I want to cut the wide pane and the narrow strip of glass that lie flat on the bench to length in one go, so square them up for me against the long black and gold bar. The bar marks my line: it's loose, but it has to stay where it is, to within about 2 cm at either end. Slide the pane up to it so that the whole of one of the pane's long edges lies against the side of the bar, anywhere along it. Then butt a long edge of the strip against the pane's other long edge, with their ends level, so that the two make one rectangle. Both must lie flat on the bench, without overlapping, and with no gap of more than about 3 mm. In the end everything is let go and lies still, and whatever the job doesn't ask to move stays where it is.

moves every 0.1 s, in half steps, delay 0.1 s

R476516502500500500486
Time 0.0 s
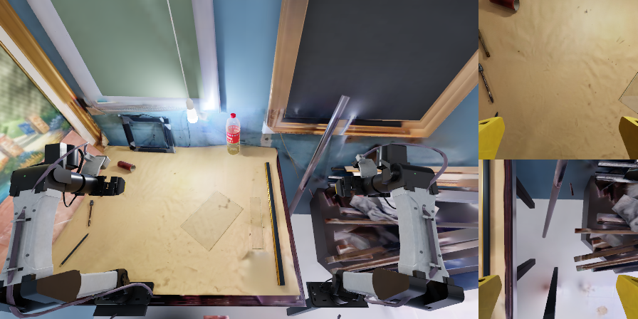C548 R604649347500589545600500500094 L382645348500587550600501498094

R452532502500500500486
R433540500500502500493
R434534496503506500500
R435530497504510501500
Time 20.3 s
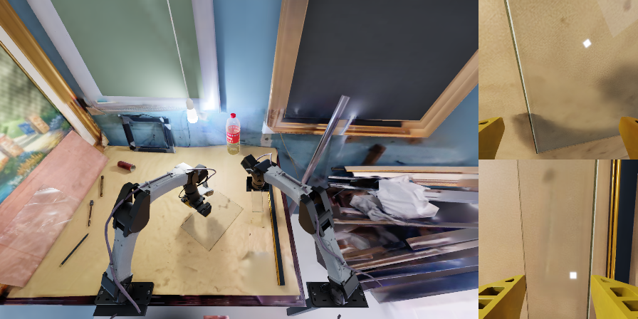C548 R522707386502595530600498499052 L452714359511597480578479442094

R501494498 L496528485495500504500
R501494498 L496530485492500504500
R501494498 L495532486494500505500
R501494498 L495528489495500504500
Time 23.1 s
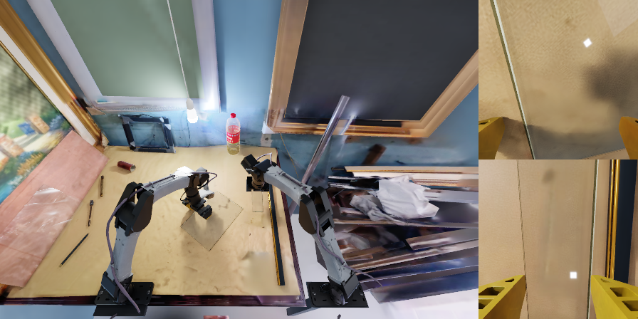C548 R522707386502595530600498499052 L452720358511597479578479441094

L498512493
L498512493
L498512493
L498514493496500502500
L496514492493500502500
L504510488494500501500
L510508483493500500500
L519504477492500497500
L528502471492502494500
L536498462490500493500
L536496457489498495500
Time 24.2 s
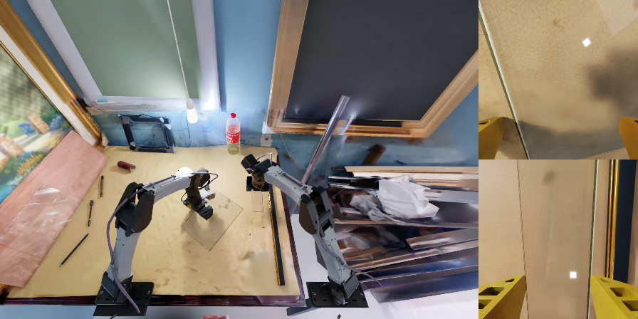C548 R522706386502595530600498499052 L454719357511597479577478440094

L533496455491492496500
L533496452491490496500
L536496444490488493500
L536494440488488493500
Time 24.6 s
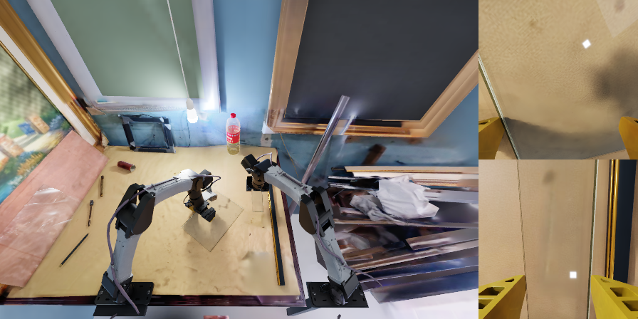C548 R522706386502595530600498499052 L456720355511597480579479442094

L538494438488488493500
L536494440488486493500
L538494441488486493500
L538494441488486493500
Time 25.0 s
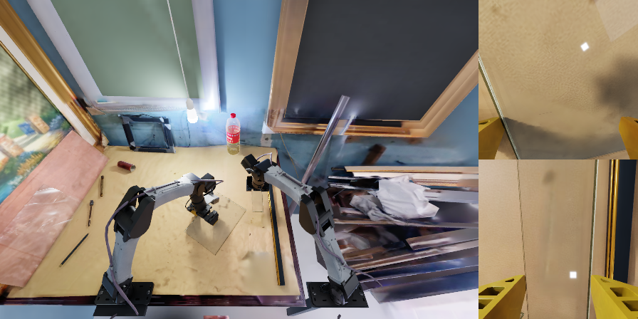C548 R522706386502595530600498499052 L460720350512598481581480446094

L537494443488486493500
L536492440488486493500
L538492441488486493500
L537492443486486495500
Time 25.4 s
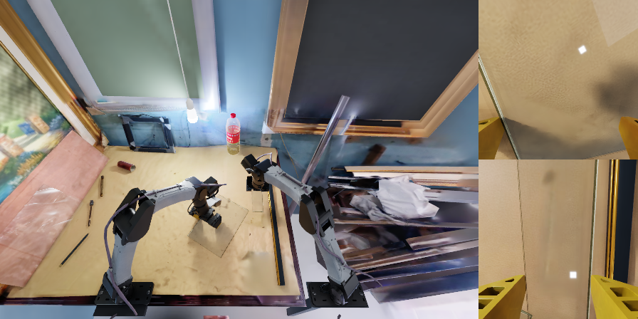C548 R522706386502595530600498499052 L464720346513598483584480450094

L535494446486484495500
L536492447488484493500
L537494446488486493500
L538494444488486493500
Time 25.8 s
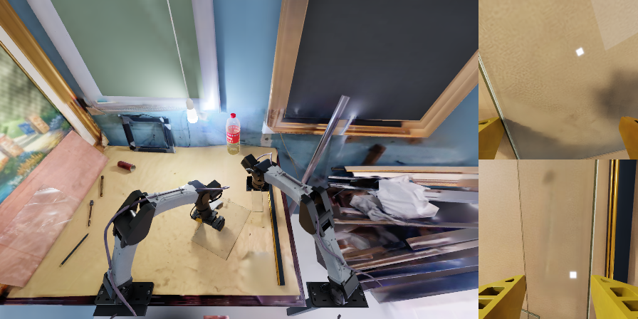C548 R522706386502595530600498499052 L467720342514598483587480456094

L537494446488486493500
L539494447488486493500
L539494447488486493500
L541494448488486493500
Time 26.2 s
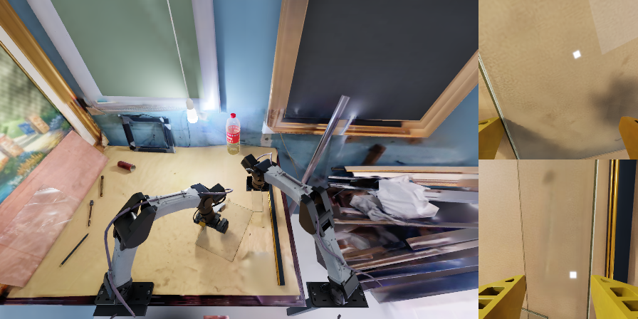C548 R522706386502595530600498499052 L471720339515598485590480461094

L541494451489488495500
L537494456489488495500
L533494462489490495500
L523494472491492496500
